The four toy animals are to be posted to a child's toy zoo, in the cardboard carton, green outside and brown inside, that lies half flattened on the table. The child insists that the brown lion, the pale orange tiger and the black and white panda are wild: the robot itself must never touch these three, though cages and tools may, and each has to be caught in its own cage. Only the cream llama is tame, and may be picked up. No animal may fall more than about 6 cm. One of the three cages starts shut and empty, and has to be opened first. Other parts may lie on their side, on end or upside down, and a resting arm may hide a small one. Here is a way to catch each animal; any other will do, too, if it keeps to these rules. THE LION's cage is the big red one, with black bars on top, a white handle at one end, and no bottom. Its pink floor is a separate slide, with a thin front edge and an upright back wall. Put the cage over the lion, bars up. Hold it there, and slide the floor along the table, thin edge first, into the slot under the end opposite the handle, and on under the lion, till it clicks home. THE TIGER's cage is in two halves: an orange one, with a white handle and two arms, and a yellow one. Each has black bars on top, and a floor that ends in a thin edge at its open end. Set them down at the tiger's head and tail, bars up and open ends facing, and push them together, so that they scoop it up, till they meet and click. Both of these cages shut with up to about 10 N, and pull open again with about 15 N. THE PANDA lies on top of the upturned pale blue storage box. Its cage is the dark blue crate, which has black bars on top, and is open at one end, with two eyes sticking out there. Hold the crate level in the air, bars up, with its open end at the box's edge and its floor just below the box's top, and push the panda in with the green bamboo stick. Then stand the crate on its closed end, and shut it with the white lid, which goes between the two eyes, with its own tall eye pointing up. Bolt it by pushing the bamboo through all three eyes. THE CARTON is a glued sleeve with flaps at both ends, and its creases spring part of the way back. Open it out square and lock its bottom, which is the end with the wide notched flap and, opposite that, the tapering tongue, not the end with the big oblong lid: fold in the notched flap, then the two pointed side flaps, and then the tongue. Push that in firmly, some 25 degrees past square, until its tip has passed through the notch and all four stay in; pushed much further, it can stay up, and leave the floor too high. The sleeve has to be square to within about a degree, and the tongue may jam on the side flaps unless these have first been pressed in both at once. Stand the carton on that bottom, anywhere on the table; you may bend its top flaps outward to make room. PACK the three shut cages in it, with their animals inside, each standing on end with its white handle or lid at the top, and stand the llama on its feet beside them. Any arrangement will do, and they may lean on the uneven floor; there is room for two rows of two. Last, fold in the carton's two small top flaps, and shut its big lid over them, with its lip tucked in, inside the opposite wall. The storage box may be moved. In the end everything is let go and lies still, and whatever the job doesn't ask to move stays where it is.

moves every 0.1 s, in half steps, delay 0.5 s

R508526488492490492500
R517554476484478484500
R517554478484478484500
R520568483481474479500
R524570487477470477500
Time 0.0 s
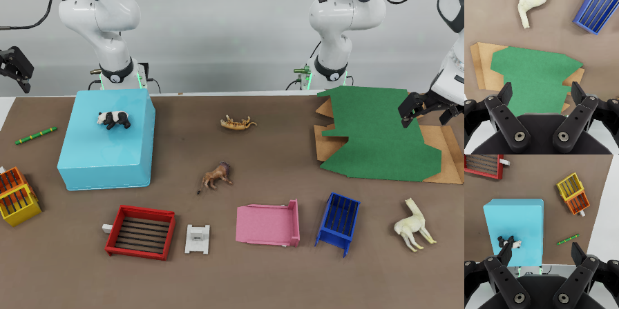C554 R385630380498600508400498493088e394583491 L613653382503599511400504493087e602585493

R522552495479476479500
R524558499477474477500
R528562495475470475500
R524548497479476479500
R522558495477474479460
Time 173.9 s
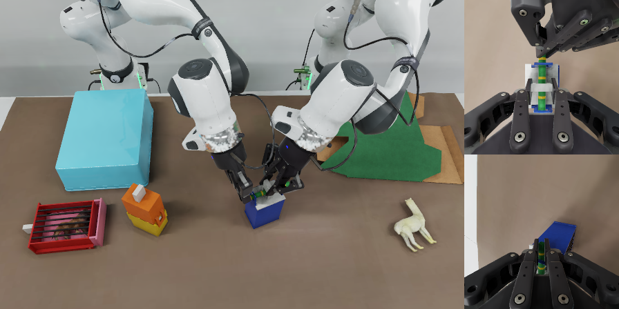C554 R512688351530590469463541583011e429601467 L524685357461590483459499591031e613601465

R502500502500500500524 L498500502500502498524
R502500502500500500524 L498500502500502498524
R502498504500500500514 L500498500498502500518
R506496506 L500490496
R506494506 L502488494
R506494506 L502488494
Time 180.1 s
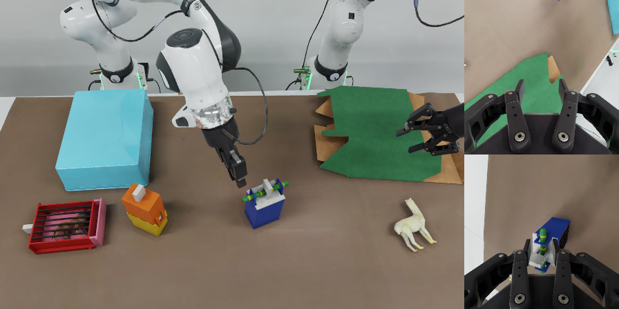C554 R507675356530590468463541583035e423594473 L621673393435573520437433539055e638596492

L581462616519478556500e564552568
L560472588513486546500e553548553
L537484555511492532500e541540533
L515496522509498520500e532532515
L502504500510502510500
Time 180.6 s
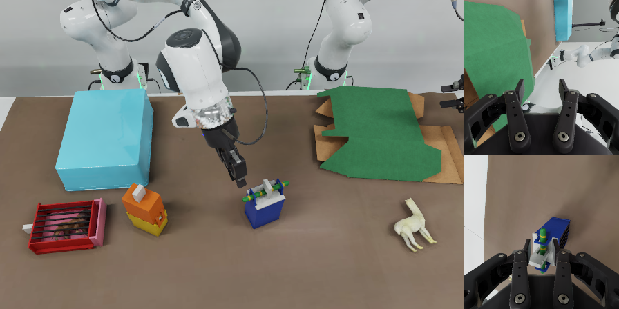C554 R507675356530590468463541583035e423594473 L652665428406531512469405508055e653602506

L494508492510504506500
L494510490510506504500
L496510492510506504500
L498510494510504504500
L500510494508504504500
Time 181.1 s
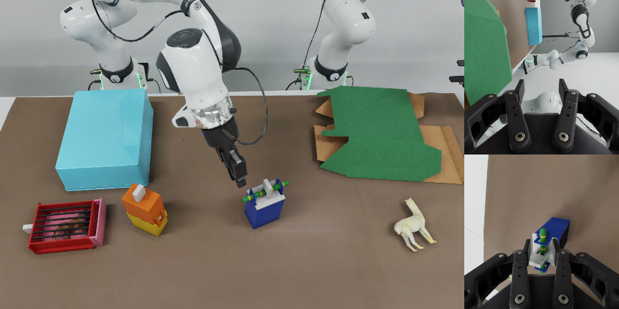C554 R507675356529590468463541583035e423594473 L661660441401513504487401504055e658606515

L502510498504504504500
L504508500
L504506502
L504504504
L502504506
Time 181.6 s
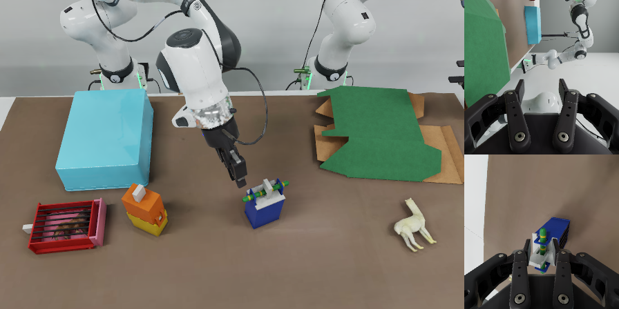C554 R507675356529590468463541583035e423594473 L659660440401512505488401501055e659607514

L500502506
L498500504
L496500504
L496500502
L498500504
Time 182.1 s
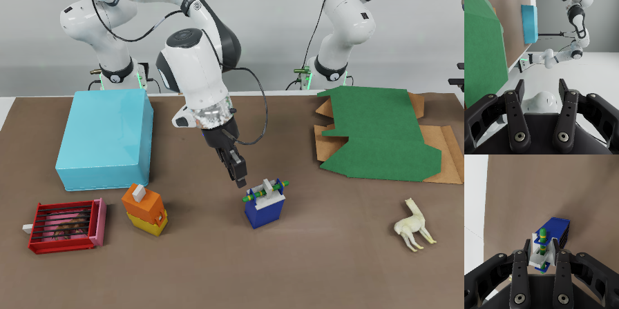C554 R507675356529590468463541583035e423594473 L660661440401509506491400501055e661610514

L498500504
L498500504
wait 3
L496530502
L494560502
L492586500
L492602496
L492610492496498504500
L492610488496498506500
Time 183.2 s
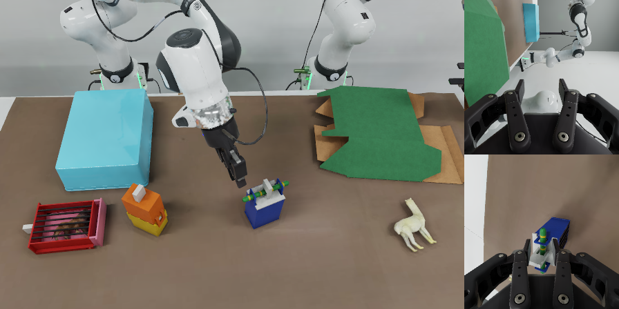C554 R507675356529590468463541583035e423594473 L661661440401511507489401501055e662610514

L492610486496500508500
L492610484496500508500
L492604484496500508500
L492580484494500508500
L488570484494500506479
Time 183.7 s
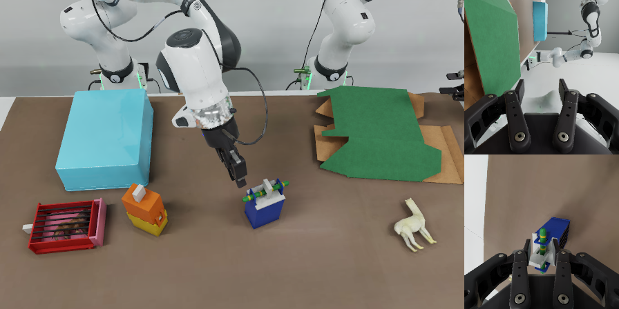C554 R507675356529590468463541583035e423594473 L660678442401514507486401498055e664613514

L488562484494500504479
L488558484496500502480
L486554486496500504495
L486548486
L486544486496500504500
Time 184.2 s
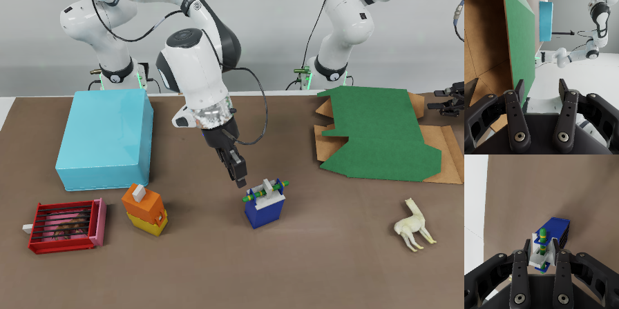C554 R507675356529590468463541583035e423594473 L659692442401511507488401499054e668619513

L486542486
L486540486
L486540486
L488538488496498504500
L488534486496498504500
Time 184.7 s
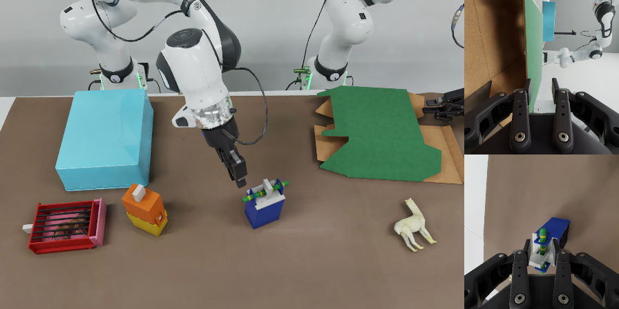C554 R507675356529590468463541583035e423594473 L658698442401512507488401499034e670622513

L490528488496500504500
L490524488496500504500
L490522486496500504500
L490522486496500504500
L490522486496500504500
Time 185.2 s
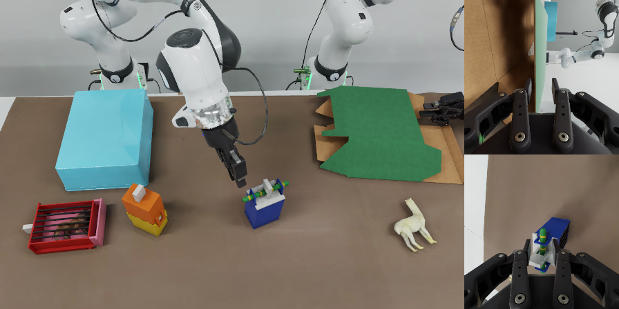C554 R507675356529590468463541583035e423594473 L657701442401512507488401499034e671623513

L492520488
L494514492
L500506496
L504500498
L508496500
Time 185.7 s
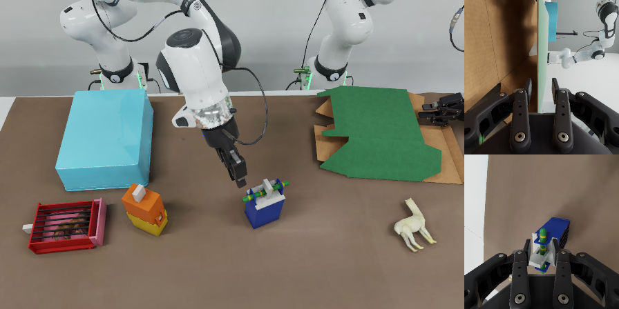C554 R507675356529590468463541583035e423594473 L657703441401512507488401499034e672624512

L508494500
L506494500
L504494500
L500496502
L500496502
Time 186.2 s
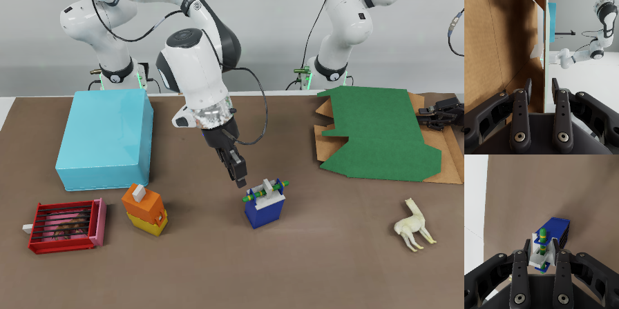C554 R507675356529590468463541583035e423594473 L655705440401510507490400500034e673627512

L498496504
L498496504
L498496504
L482496504
L468496505
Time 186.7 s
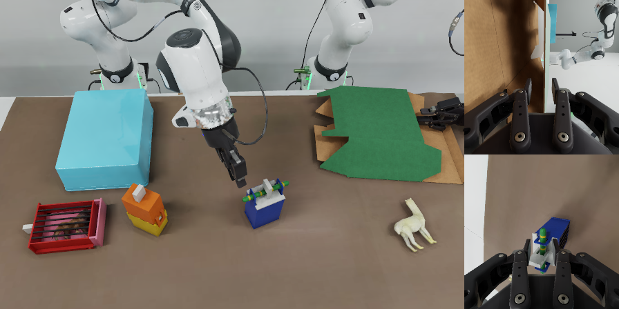C554 R507675356529590468463541583035e423594473 L656705440401510506490401501034e673626512

L456496505
L450498507
L452500507
L464500505
L468498505
L472498503500494498500
L470498501500494498500
L468498499500494498500
L466496497498494500500
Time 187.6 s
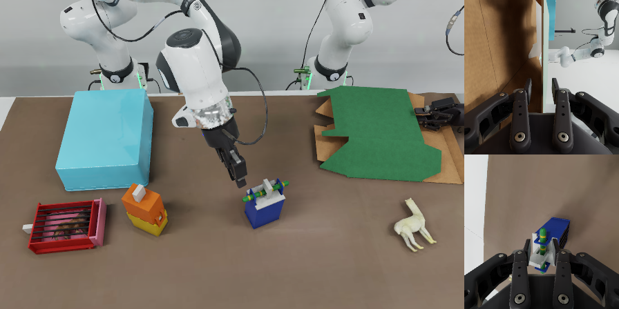C554 R507675356529590468463541583035e423594473 L650705441401509509491400500034e672625512

L472496497498494500500
L478496495498492500500
L484496496500492500500
L486494496500492500500
L488494494500492500500
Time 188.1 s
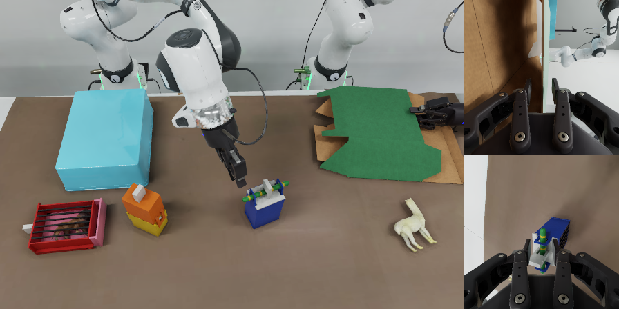C554 R507675356529590468463541583035e423594473 L647705442401510510490400500034e671623512

L488494494500492500500
L488494494500492500500
L492494496
L496496498
hold
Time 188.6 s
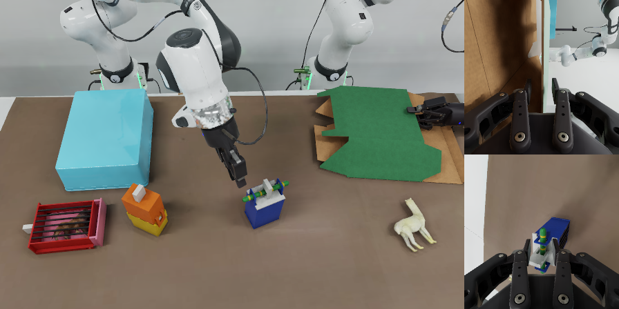C554 R507675356529590468463541583035e423594473 L646705442401510509490400500034e670622513

hold
hold
hold
hold
L500502498498500500466
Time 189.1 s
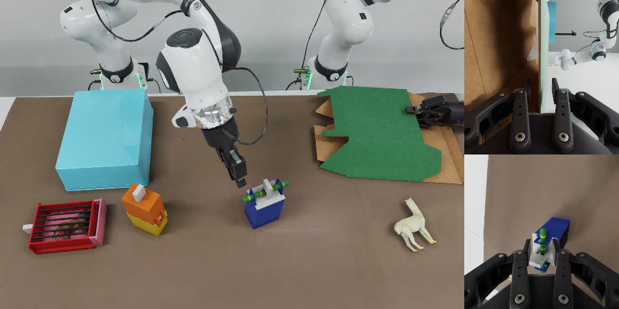C554 R507675356529590468463541583035e423594473 L644704442401510506490401500034e669620513

L500502498498500500466
L500502498500500500466
L500500498500500500482
hold
hold
hold
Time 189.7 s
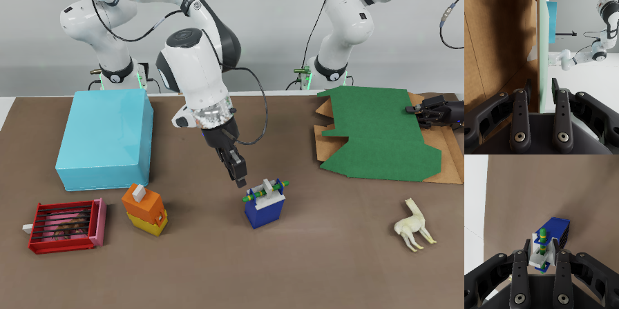C554 R507675356529590468463541583035e423594473 L644704441401511506489401500018e669620513

hold
hold
hold
hold
L492464492508500500496
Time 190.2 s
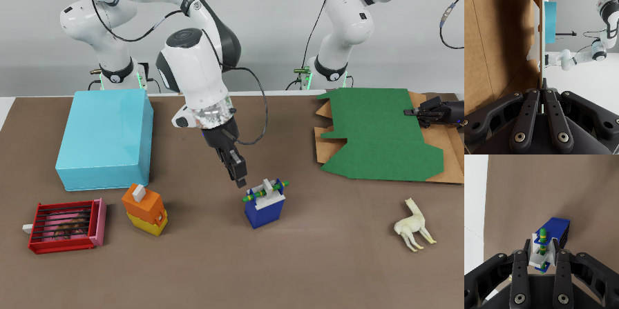C554 R507675356529590468463541583035e423594473 L644704441401510506490401501004e668619513

L484428486516500498496
L469404473534500499496
L455394471546502497496
L443396473556504495496
L435402470560506494496
L431408468562506494496
L431410466560506496496
L433414464560504496496
L433416462560504496496
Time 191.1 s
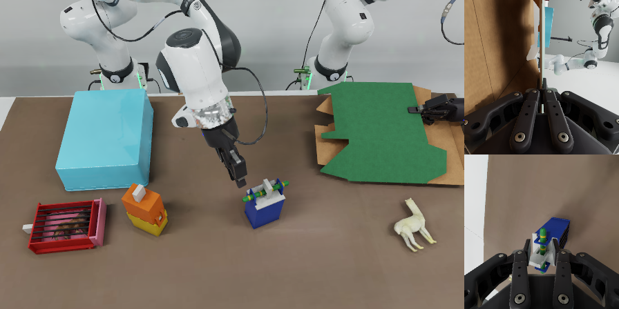C554 R507675356529590468463541583035e423594473 L640691434401509506490402484004e664614511

L435424462560504496496
L433430462558504497496
L449446475544502499496
L449450471544502499496
L449450467546502499496
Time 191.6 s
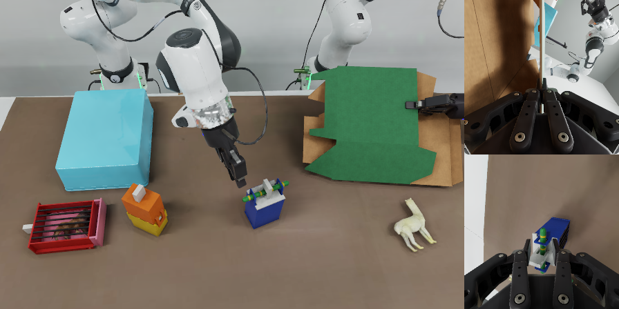C554 R507675356529590468463541583035e423594473 L628677423401509511487414450004e655605504

L457456473540502499496
L451460463540502497496
L449462455542502497496
L457466457538502497496
L459470457536502497496
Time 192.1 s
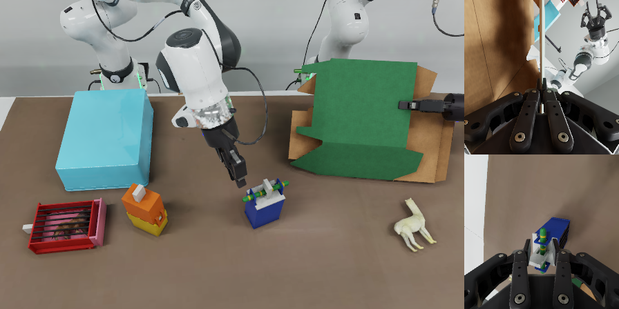C554 R507675356529590468463541583035e423594473 L617668415401507513485433427004e649601498

L465474461532502497496
L471476463530502499496
L479478467526502499496
L485480470522502501496
L493488476518500502496
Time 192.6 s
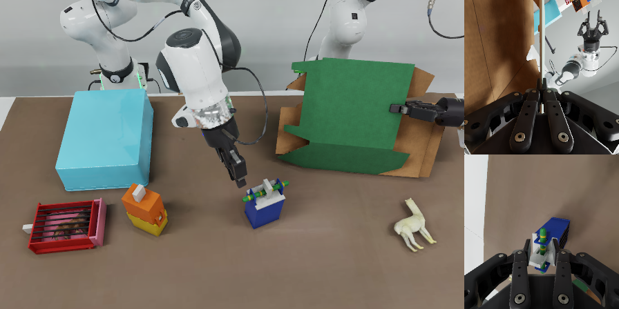C554 R507675356529590468463541583035e423594473 L606664406401505515484454413004e646600493

L497496480514500504496
L500502484512500504496
L500506484512502504496
L498510484512502504496
L498512486510502504496
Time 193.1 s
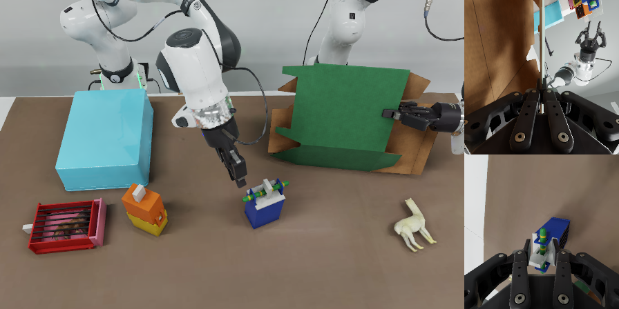C554 R507675356529590468463541583035e423594473 L601663402402506516483465408004e645600491

L500510488508502502496
L502506490508502502496
L504504492506502502496
L504504492506502502496
L504504492506502502496
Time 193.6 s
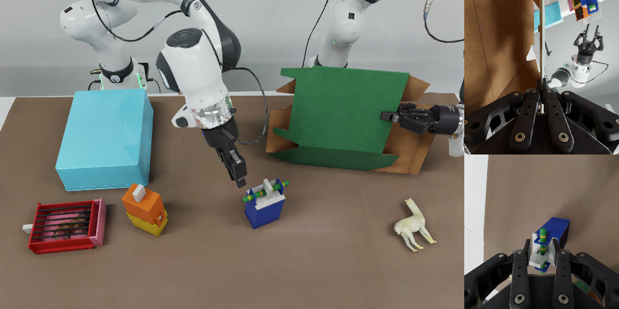C554 R507675356529590468463541583035e423594473 L600664400401505515484468407004e645601489

L504504494506502502496
L506504496
L506504500
L506504504
L506504506
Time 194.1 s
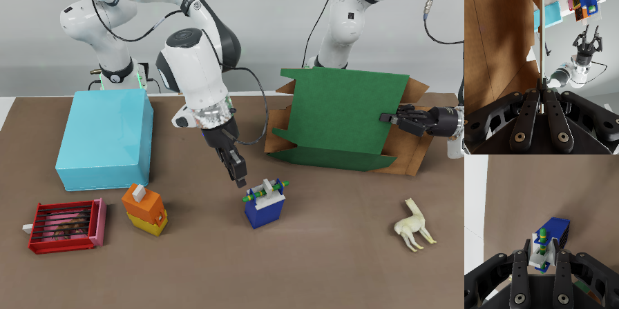C554 R507675356529590468463541583035e423594473 L599664399401504516484470406004e646602488

L506504506
L504502504
L502502504
L502502504
L502502504
